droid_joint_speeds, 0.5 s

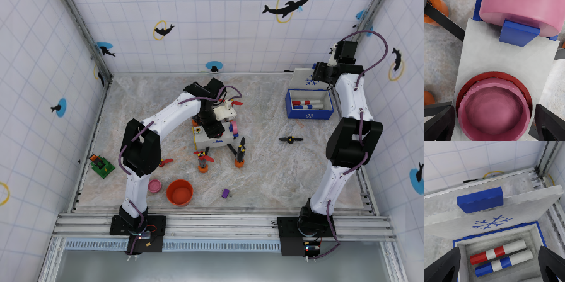R joints -11 115 108 -38 -2 5, 544 -406 220, 69 -12 -71, -24 -97 -7, 65. L joints -37 118 104 -64 7 30, 348 26 120, 9 -22 -97, -91 -40 0, 67. Camera -172 14 950, 49 2 -87, 1 -100 -2

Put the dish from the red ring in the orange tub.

[-0.05, 0.05, 0.05, -0.01, -0.15, -0.27, 0.29, 0.00, 0.00, 0.00, 0.00, 0.00, 0.00, 0.27]
